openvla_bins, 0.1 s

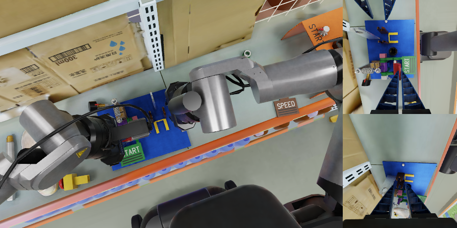R -7 -10 768, -28 6 96, 29 96 2, 28. L -133 75 742, 27 11 96, 30 93 -20, 6. Camera 846, 0 -19 -98

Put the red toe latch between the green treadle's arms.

128 128 128 128 128 128 70 128 128 129 129 130 129 0
